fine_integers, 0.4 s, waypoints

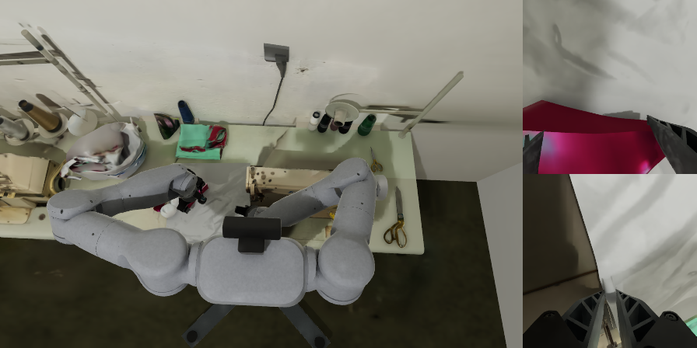R 228 42 20, 38 27 -88, 14 93 34, 9. L 257 266 23, -1 0 -100, -91 42 1, 83. Camera -17 -23 1211, 31 2 -95, 4 -100 -1
22818,4201,2050,2926,27268,4501,865,25732,26604,2327,16865,-26471,-83,8260

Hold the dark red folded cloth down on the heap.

22602,3329,1938,3126,27341,4472,0,25755,26747,2429,16872,-26479,-70,8260
